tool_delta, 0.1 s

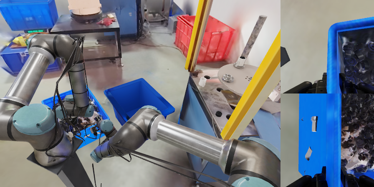R -330 1021 787, -40 71 58, -39 -71 59, 31. L -500 1022 682, -10 93 -34, -55 24 80, 26. Camera 1236, 0 66 75, 100 0 0

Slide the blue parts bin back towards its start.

R500500500500500500469 L498508497498499500474
